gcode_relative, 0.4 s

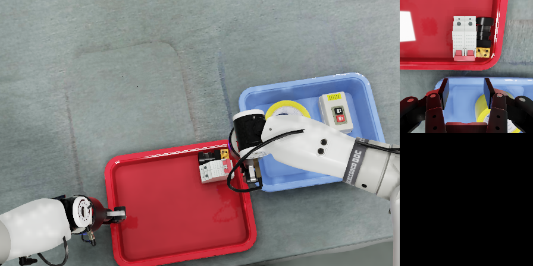R 400 -91 110, 0 0 -100, 100 -2 0, 51. L 334 217 28, -2 -26 -97, -8 -96 26, 18. Camera 191 43 1159, 26 -5 -96, -19 -98 0

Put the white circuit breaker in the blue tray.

T1 G91 G1 X-3.2 Y45.4 Z-31.7 A0.0 B-0.1 C0.3 S68.1
T2 G91 G1 X0.0 Y0.0 Z0.0 A0.0 B0.0 C0.0 S0.0
